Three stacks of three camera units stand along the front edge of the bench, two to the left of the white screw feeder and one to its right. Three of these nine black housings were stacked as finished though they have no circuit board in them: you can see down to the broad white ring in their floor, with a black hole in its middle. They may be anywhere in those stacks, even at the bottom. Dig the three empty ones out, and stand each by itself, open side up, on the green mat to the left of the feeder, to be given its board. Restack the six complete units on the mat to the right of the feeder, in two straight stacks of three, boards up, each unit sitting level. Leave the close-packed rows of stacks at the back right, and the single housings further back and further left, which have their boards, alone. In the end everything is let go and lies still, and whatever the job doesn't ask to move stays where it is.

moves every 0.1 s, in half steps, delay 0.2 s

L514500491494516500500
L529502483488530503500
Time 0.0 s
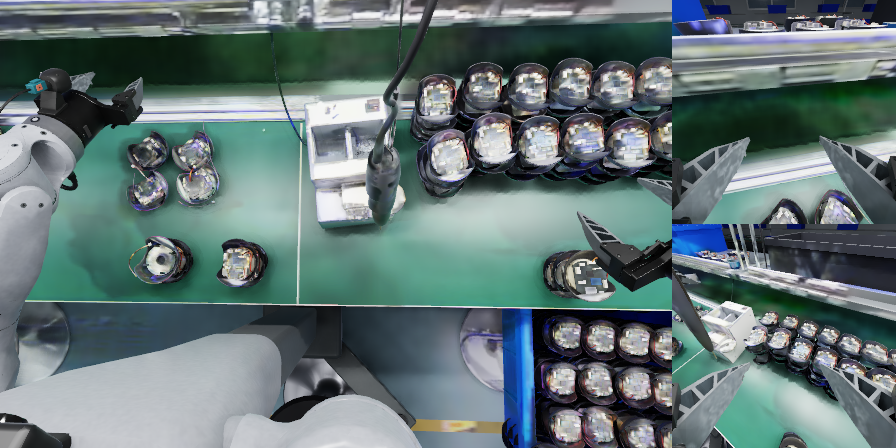C582 R578621268462561570588501547082e557572162 L404649326511556582599501486083e362634206

L525498481488534507500
L529500481488536507500e424426536
L527502481488536507500e422416542
L521502483488536511500
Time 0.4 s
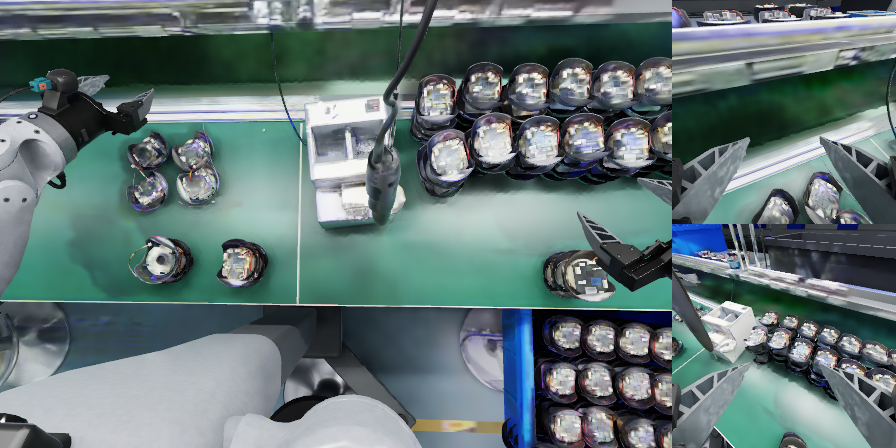C582 R578621268462561570588501547082e557572162 L412649321530563572593499462083e354627210

L525502481490534510500
L527500483490534510500e464436546
L529502481490536510500e468434550
L523498485493536512500
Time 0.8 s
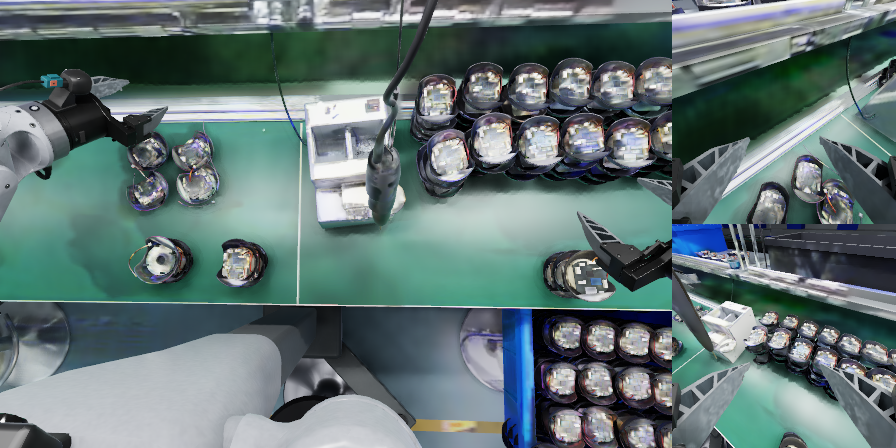C582 R578621268462561570588501547082e557572162 L419650316544570556579499439083e344614218

L525498483492534510500
L527498483492534510500
L525500479493536512500e498462548
L527498479493536512500e500462550
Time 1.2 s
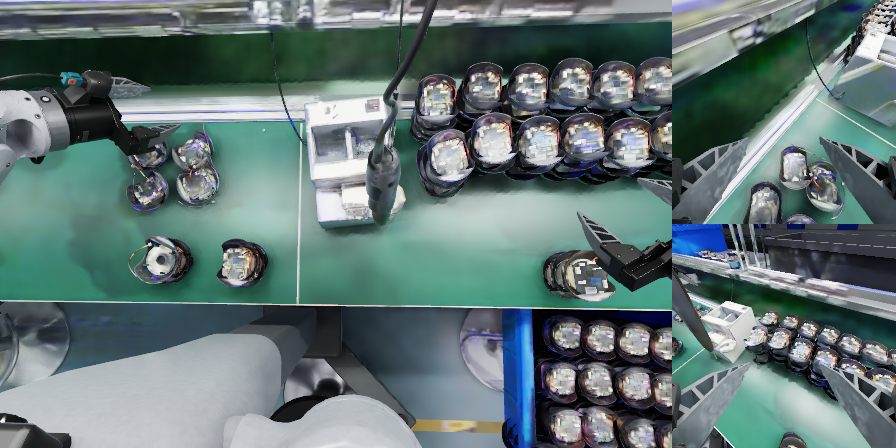C582 R578621268462561570588501547082e557572162 L425651310551578536558500418083e342604229

L521498479495534514500
L525498479497534512500
L527498475497536512500
L525498473497536512500
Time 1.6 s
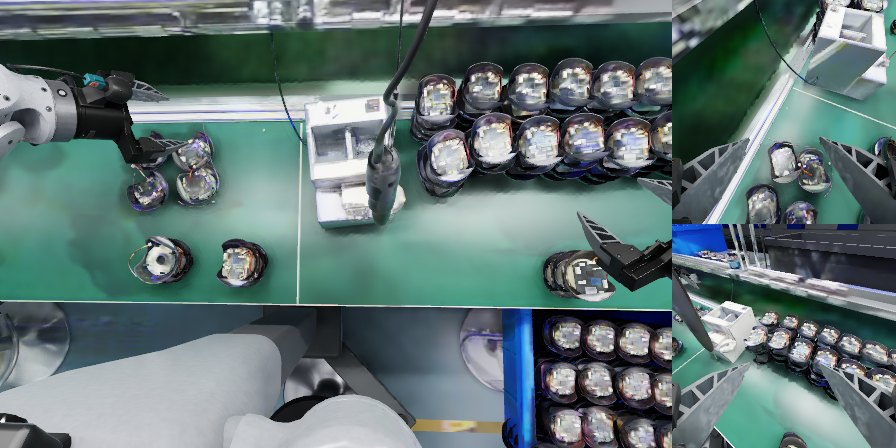C582 R578621268462561570588501547082e557572162 L430651305551583521538500407083e343600236

L525498473498536508500
L525500471500538504500
L523500469500538502500e507476526
L522500467500538500500e509478524
